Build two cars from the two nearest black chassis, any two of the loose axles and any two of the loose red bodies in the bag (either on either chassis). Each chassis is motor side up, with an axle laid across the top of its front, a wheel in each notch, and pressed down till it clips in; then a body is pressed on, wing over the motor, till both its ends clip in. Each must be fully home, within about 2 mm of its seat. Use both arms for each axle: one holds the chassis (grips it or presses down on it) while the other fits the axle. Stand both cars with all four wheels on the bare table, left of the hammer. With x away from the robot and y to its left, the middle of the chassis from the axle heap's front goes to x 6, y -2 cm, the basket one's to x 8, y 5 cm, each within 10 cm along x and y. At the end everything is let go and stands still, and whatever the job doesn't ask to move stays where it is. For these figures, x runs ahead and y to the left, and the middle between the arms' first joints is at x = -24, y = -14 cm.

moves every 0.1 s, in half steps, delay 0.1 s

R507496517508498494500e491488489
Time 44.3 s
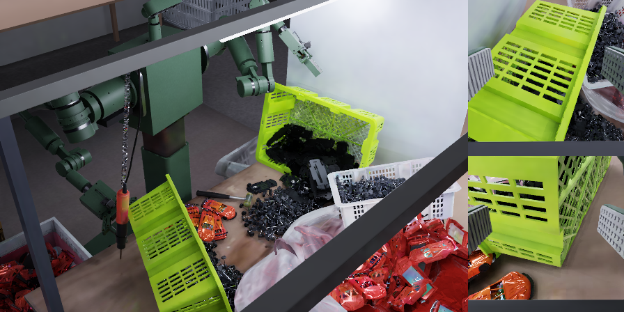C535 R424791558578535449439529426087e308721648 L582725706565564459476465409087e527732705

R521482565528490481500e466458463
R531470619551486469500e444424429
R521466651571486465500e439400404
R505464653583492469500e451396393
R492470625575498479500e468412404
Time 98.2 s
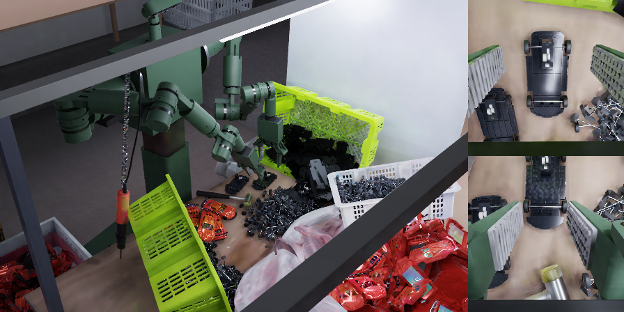C535 R520809659528586544584500446040e450683588 L534810681504600508583501445074e503773722

R500500500500500500495
R500500500500500500495
R500500500500500500495
R500500500500500500495
R500500500500500500495
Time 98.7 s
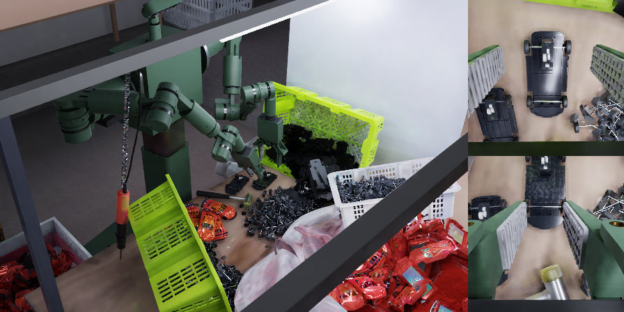C535 R520809659528586544584500446030e450683588 L534810681504600508584501445074e503773722

R500500500500500500495
R500500500500500500495
R500500500500500500495
R500500500500500500495
R500500500500500500495
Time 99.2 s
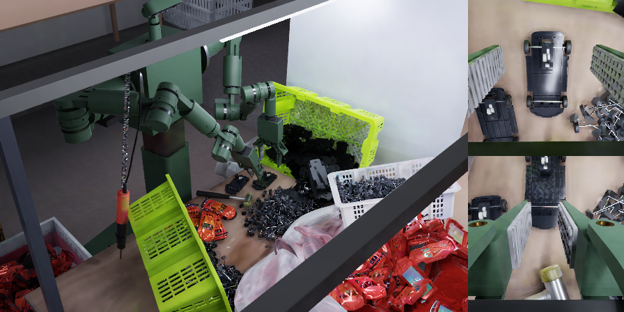C535 R520809659528586544584500446023e450683588 L534810681504600508584501445074e503773722

R500500500500500500495
hold
hold
R501500497e500500500
R504502488498504501500e498496504
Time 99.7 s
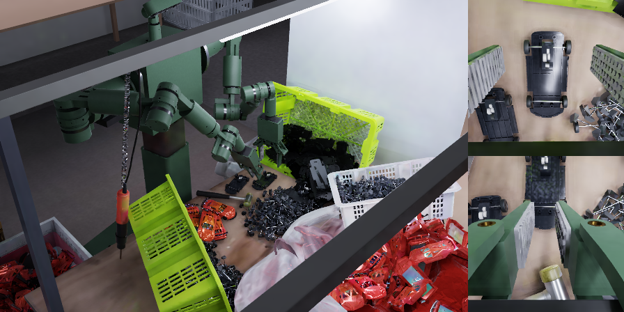C535 R520809658528586543584500445019e449683589 L534810681504600508584501445074e503773722

R507504474494510502500e497490509
R508506461489514502500e497484514
R511506452487516502500e496480519
R517504438486518500500e494478523
R520500429484522498500e492474524
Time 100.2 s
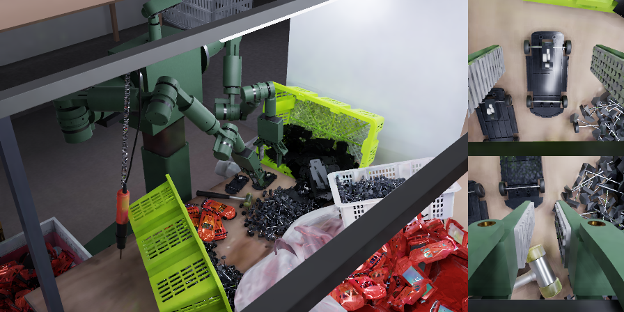C535 R523811647532590531576496435019e448679592 L534810681504600508584501445074e503773722

R524496420482526498500e492474527
R528488412482528495500e489472531
R534480406483530492500e488472532
R534474403483530492500e488474532
R539464402482530488500e486474533
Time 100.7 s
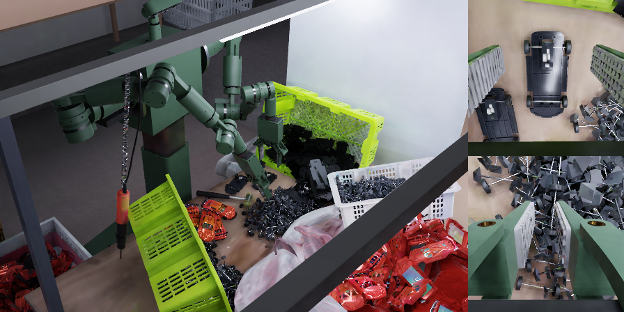C535 R531807623541591506554481418019e446672600 L534810681504600508584501445074e503773722

R539456402485530484500e484474534
R537450404487528484500e483476533
R535444407489528483500e485478532
R533440416490526481500e485480529
R531440424491522482500e486484526
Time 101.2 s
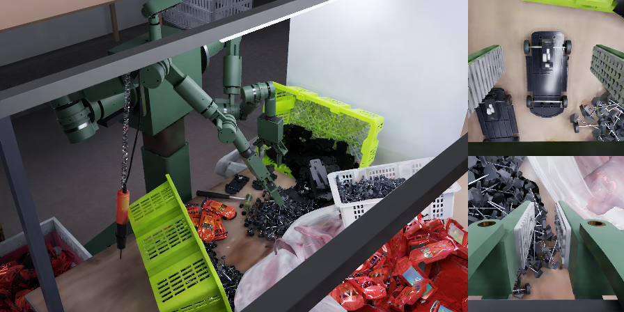C535 R541793598554582483525465410019e442666608 L534810681504600508584501445074e503773722

R528442434492520484500e488488525
R523448444493518486500e490490521
R518456455494512487500e491492516
R512466468496508491500e493492512
R507480481499504496500e496496508
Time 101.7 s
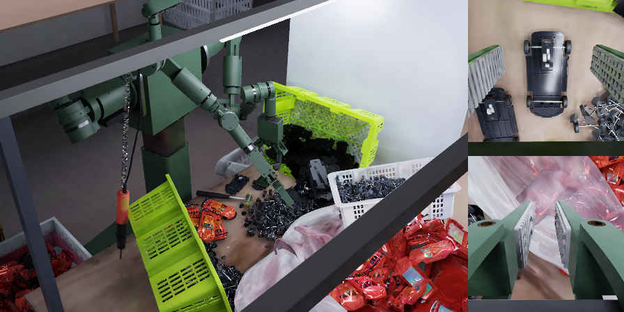C535 R546781584560574470507458410019e439663613 L534810681504600508584501445074e503773722

R503494493e499498503
hold
hold
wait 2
R507496486496500498500e503504501
R525488443488498493500e511514491
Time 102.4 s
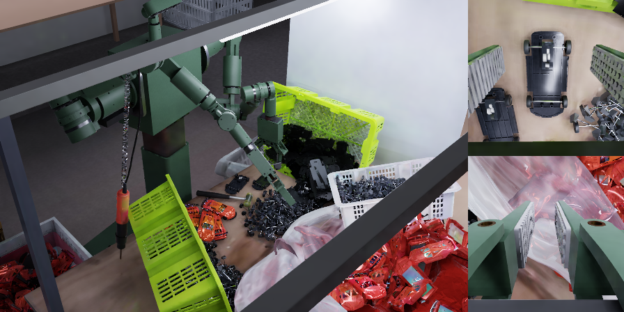C535 R547779582561573469506457410019e440664612 L534810681504600508584501445074e503773722

R545478391479494490500e518526473
R557468347468492488500e526538459
R557464318458490487500e530550451
R550462311451484492500e530558444
R541464319446480495500e527564436
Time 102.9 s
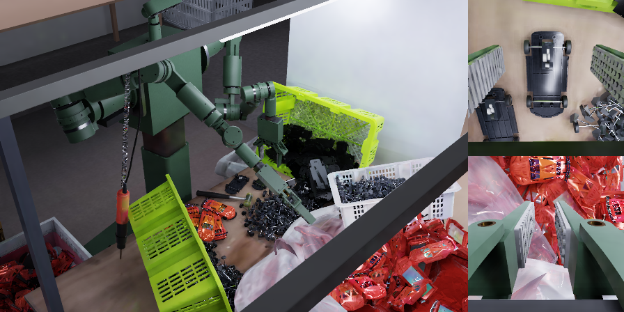C535 R562770541572553455509429430019e445675603 L534810681504600508584501445074e503773722

R533472336444476499500e524568438
R522482363447476504500e518570445
R517494400451474509500e513566451
R512504432458476509500e507558460
R507510457468480507500e505546471
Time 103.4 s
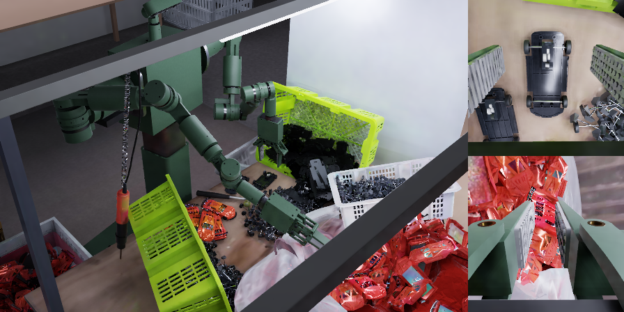C535 R569765509583532454523406475019e450690590 L534810681504600508584501445074e503773722

R502510477482488505500e502528482
R499506491493496504500e500510493
hold
hold
hold
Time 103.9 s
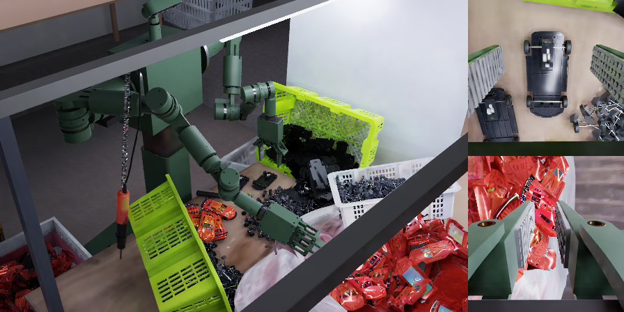C535 R569766506584531456527405484019e450696587 L534810681504600508584501445074e503773722

hold
R506508498
R511518498
R509524496
R509524496
R509524496
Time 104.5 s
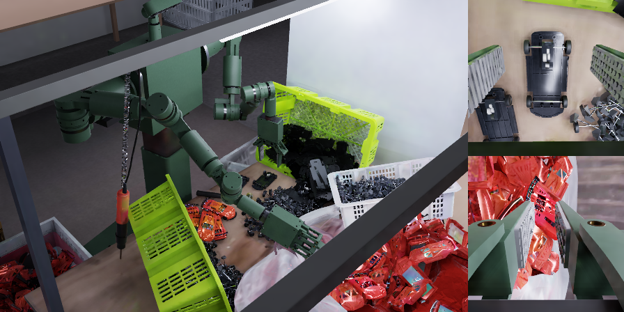C535 R572770506584531456527405484019e450700585 L534810681504600508584501445074e503773722

R509524496
R511524495
R511522495
R510516493
R510510493
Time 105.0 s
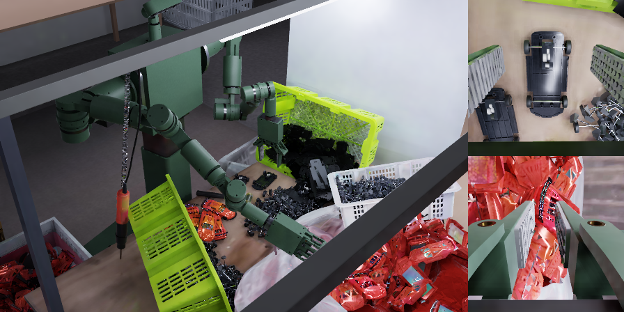C535 R575776505584531456527405484019e450706580 L534810681504600508584501445074e503773722

R510508493
R510506493
R510506493
R509506496
R508504494
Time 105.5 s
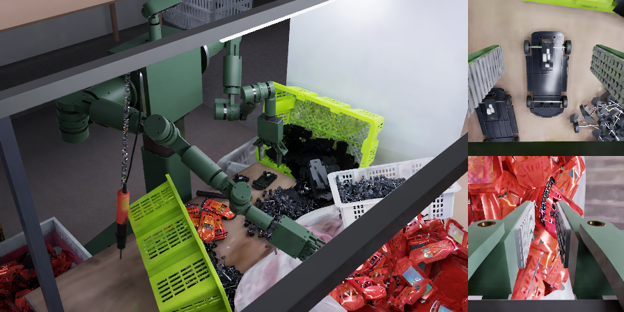C535 R578777503584531456527405484019e448710575 L534810681504600508584501445074e503773722

R510504493
R508504494
R507504496
R503502498502500499495
R501502497502500499495
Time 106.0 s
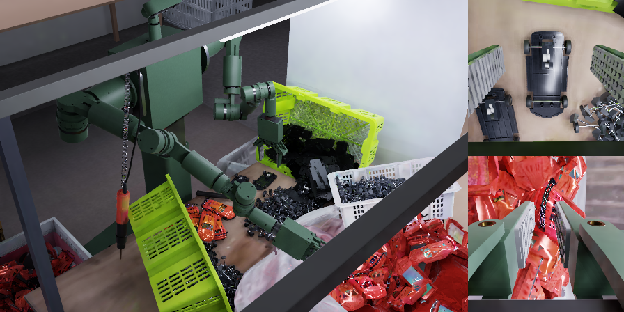C535 R580778502584531456527405484017e447713571 L534810681504600508584501445074e503773722

R499502498500500500493
R499502498500500500495
R500500500500500500495
R500500500500500500495
R500500500500500500495
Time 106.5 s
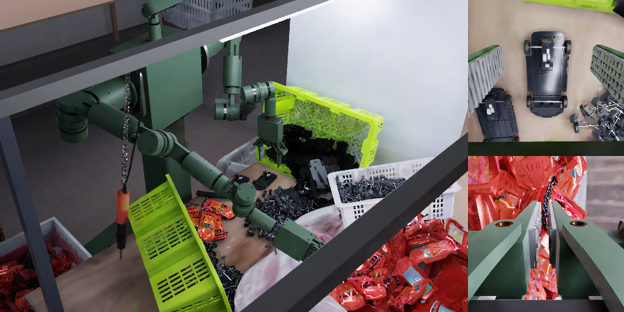C535 R579778502584531456527405484004e447713571 L534810681504600508584501445074e503773722

hold
hold
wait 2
R497490502500500500506
R494478506
R496472508
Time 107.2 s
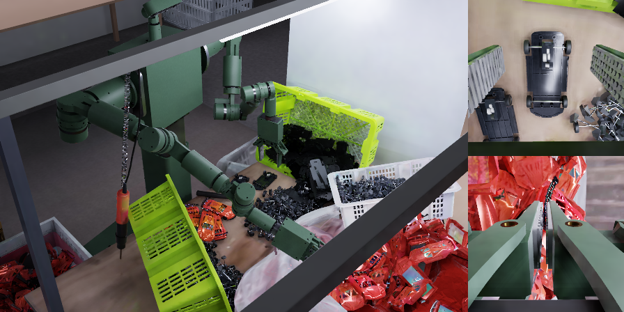C535 R579776503584531456526405483003e448711573 L534810681504600508584501445074e503773722

R496472508
R493474507
R493474507
R498484504
R501494502
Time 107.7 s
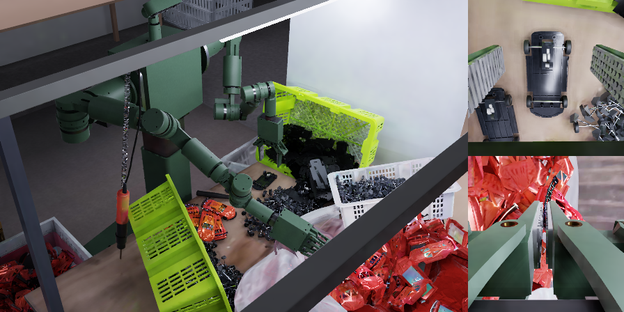C535 R577770504584531456527405484003e449703578 L534810681504600508584501445074e503773722

hold
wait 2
R500496507497498502500e502494506
R504482531490490507500e502474518
R508470567483478511500e503450529
R507466608475468517500e500428543
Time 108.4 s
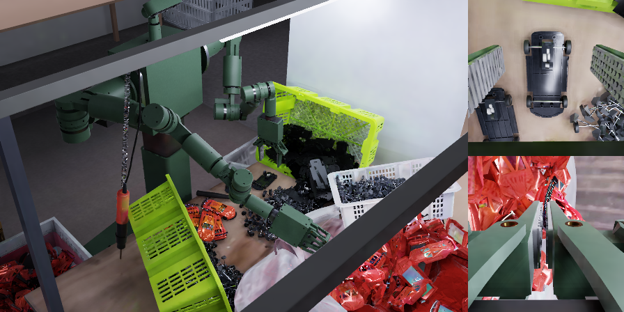C535 R578767512586532461532406493003e449696583 L534810681504600508584501445074e503773722

R498470653471458522500e495414558
R483482699471446524500e488406568
R460498737469436525500e478406575
R430518760470430527500e471412579
R402530764472428526500e465422581
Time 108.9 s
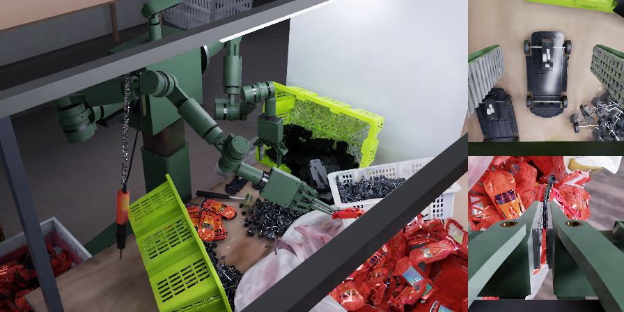C535 R569766568588547499543420542003e445675599 L534810681504600508584501445074e503773722

R379538745477430523500e463436575
R374538708482438519500e465450564
R391532654486452514500e472466548
R432518589491472508500e483480528
R475506531498490504500e493494512
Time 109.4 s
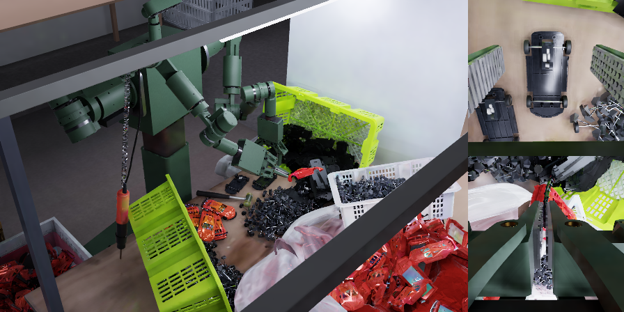C535 R541774616572562530526435571003e438662613 L534810681504600508584501445074e503773722

R496500505
hold
hold
hold
R491514511504500502500e504504495
R467548541516498506500e516516477
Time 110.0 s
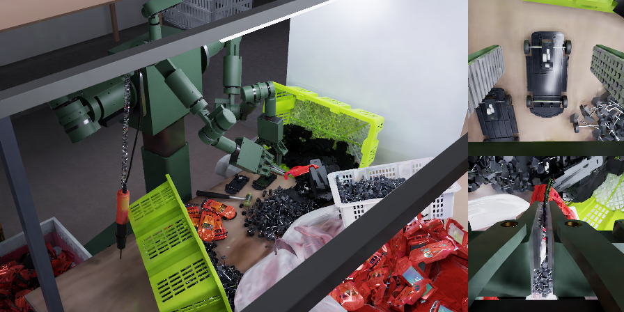C535 R540776618571563532526434571003e439664612 L534810681504600508584501445074e503773722

R437584578530496513500e532536457
R411602609543498517500e541554442
R395600627551500519500e546572431
R386586633557506520500e544590425
R393564624555514518500e538602427
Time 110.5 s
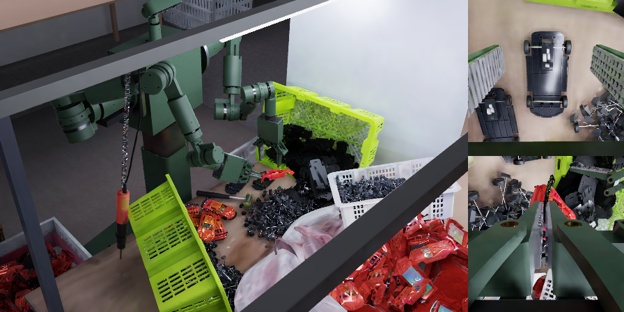C535 R516799647562554557537416540002e447678599 L534810681504600508584501445074e503773722

R402546606550518517500e529606435
R417534584542520516500e518606445
R434524560532522515500e511594455
R453516538522518512500e502574467
R472510519513510508500e500544481
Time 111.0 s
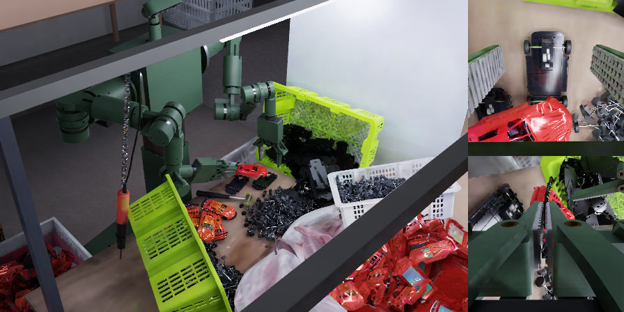C535 R496807668567541562551414501002e452700586 L534810681504600508584501445074e503773722

R489506505505504504500e500518493
R498500501
hold
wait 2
L498500497500504500500e500500500
L489496491498518501500e499500498
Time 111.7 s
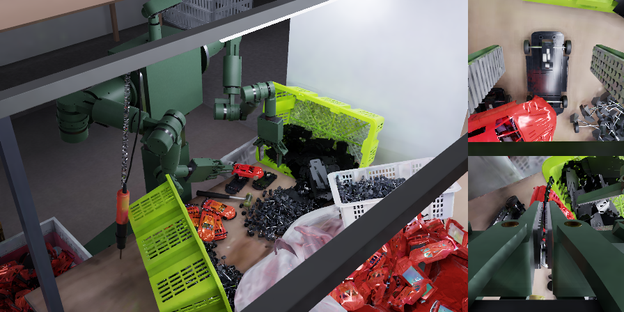C535 R495808669567541562553415499002e452705584 L534810681504600508583501444074e503773722

L477490484498536504500e497498495
L465486480498550504500e497496492
L457484475498560504500e497496492
L452482474497568507500e496494491
L450480475497572507500e495492489
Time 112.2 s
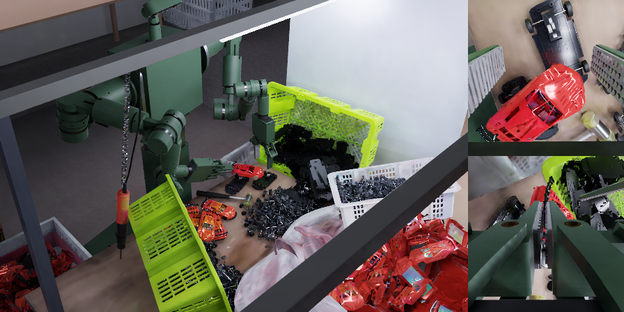C535 R495807669567541562553415499002e452705584 L524806676502600504545502411074e502772720

L450480478498572504500e495494489
L452480482497570502500e496494491
L454482485497564502500e496494491
L462486489498554501500e494494492
L472490494498540501500e496496493
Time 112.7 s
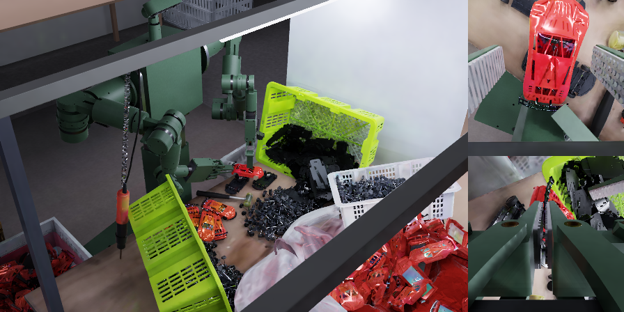C535 R495807669567541562553415499002e452705584 L512801671501600500481500402074e501770718

L483494497501524502500e499498496
L494498499500508500500e501498497
hold
hold
hold
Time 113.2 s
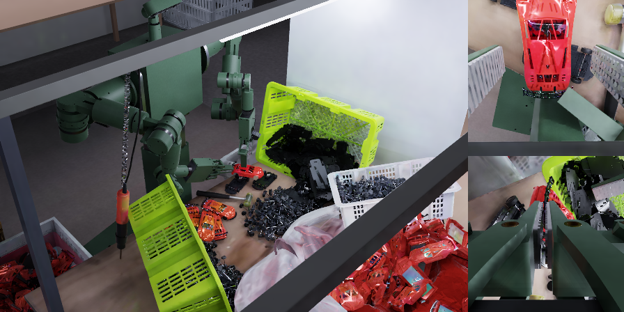C535 R495807669567541562553415499002e452705584 L510801671501600500474500403074e501770718

hold
R500500500500500500490 L500512500503500501500
L500524500504498499500
L500528500
L500522500504498499500
L501522502
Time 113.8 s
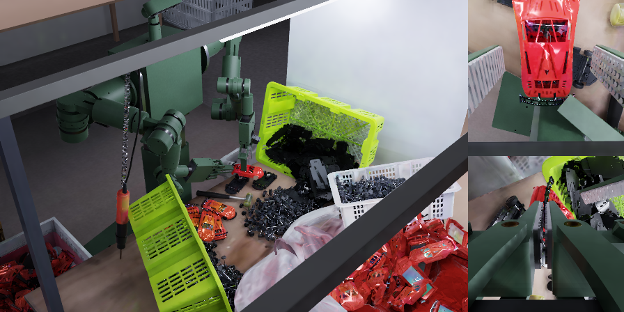C535 R495807669567541562553415499002e452705584 L510806671501600503475503403074e501772719

L500524500e517510518
L499516503e517508515
L502510503
L500512500
L500514500
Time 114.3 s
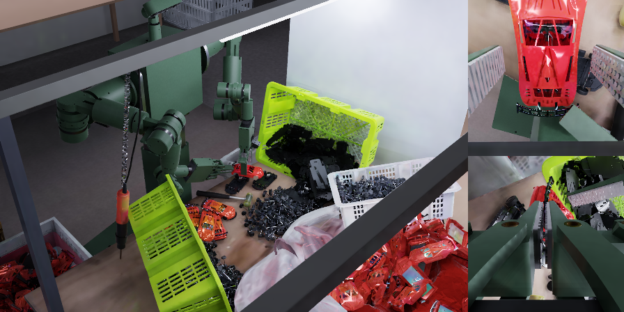C535 R495807669567541562553415499002e452705584 L510810671501600503476504403074e503773722

L501514502
L501510502
L500506500
L500504500500500500492
L498502501500500500492
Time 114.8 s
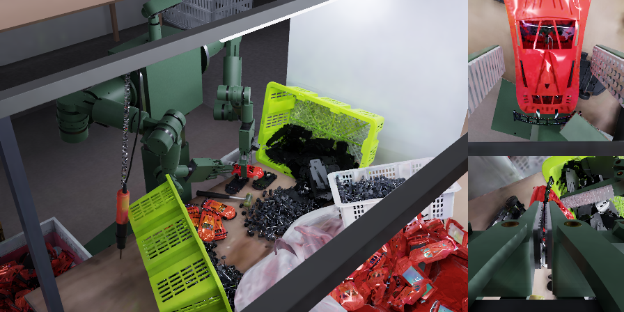C535 R495807669567541562553415499002e452705584 L510812671501600504476504403073e503774723

L500500500500502500484
L500500500500502500484
L500500500500500500484
L500500500500500500484
L500500500500500500492
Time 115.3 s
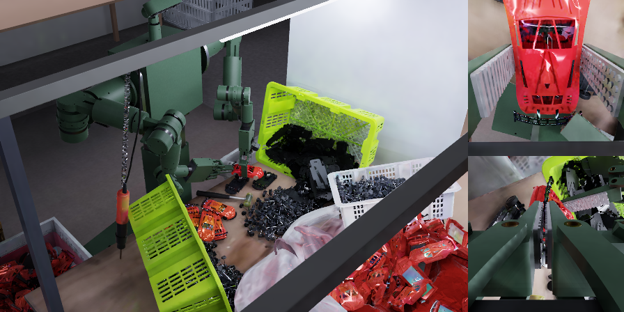C535 R495808669567541562553415499002e452705584 L510812671501600504475504403056e503774723

L500500500500500500492
R500500500500500500516 L500500500500500500492
R500500500500500500516
R500500500500500500514
R500502500500500500505
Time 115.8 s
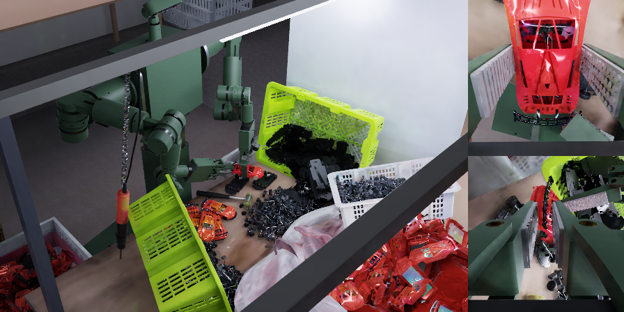C535 R495807669567541562553415499016e452705584 L510812671501600504475504403056e503774723

hold
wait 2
R494496494
R488492489
R491494489
R492496491
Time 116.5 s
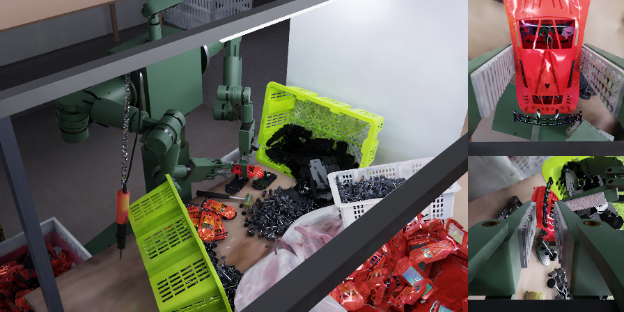C535 R493806667567541562553415499016e452704583 L510812671501600504475504403056e503774723

R491494489
R491494489
R494498494
R494492494500500500522 L502494506500514500490
R492486491500500500522 L505486511500526500490
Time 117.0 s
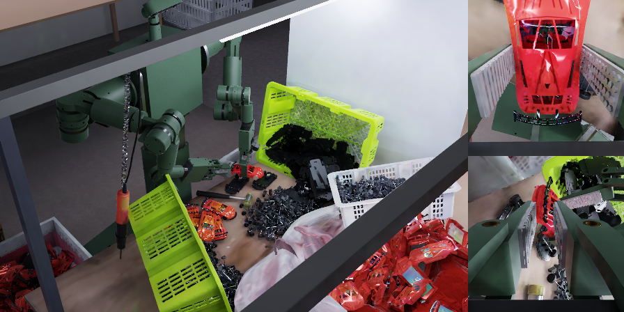C535 R491805665567541562553415498021e451702582 L510812671501600504471504404056e504774723

R491484489500500500536 L506484513499528498490
R491484489500500500524 L506484513499530498490
R491484489500500500535 L506484513500530500490
R491482489500500500524 L506484513500530500490
R496490493500500500516 L504492507500516500490
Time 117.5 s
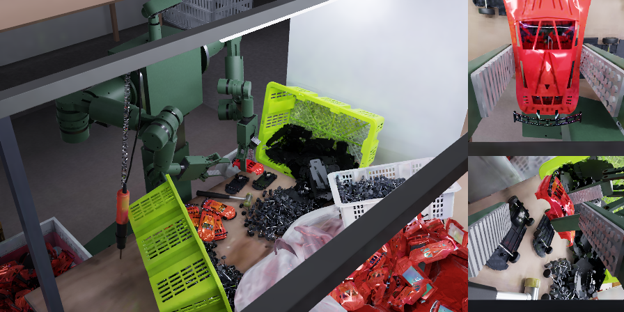C535 R488800663567540562553415498073e451699580 L512808675502600503445504417056e508773724

hold
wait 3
Le500500500
L502500499500504500490e500500500
L503500498498510501490e498500501
L504500495498512501490e496502501
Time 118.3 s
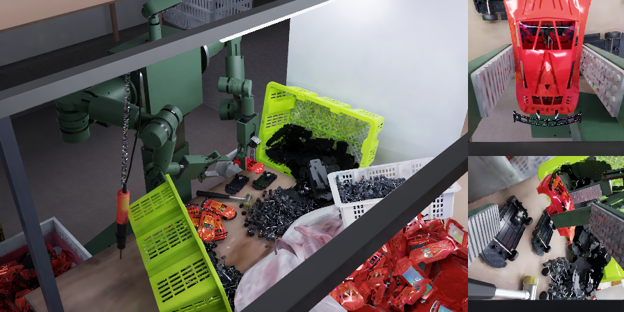C535 R488800662567540562553415499076e450698579 L512807675502600502441503419056e509773724

L504502495498514501490e494502499
L507502496498518501490e494502499
L508502494498522501490e494502499
L510504493498524501490e492502498
L510504493498526501490e492502498
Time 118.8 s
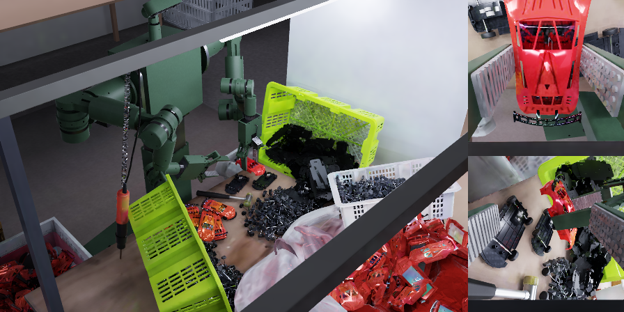C535 R488800662567540562553415498076e450698579 L515808673502600500427501431056e507773724

L510504493498528501490e492502498
L513504494497530499490e490502499
L513504494499532498490e490502499
L513506494500534500490e489502498
L514506496498536501490e487502499
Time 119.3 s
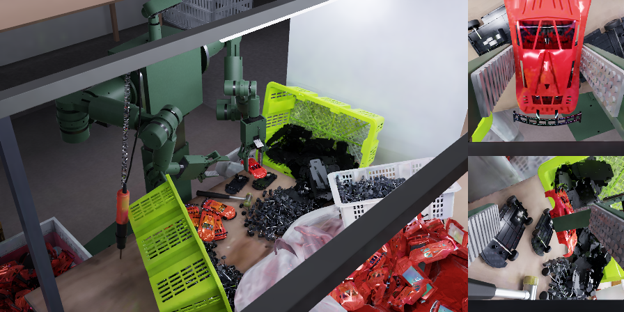C535 R488800662567540562553415498076e450698579 L518809671501600499410501456056e505774724

L515506497497536499490e488504501
L516508499499534498490e488502501
L514508500500536500490e489502498
L514508500500536500490e489502498
L516510502501536497490e487502499
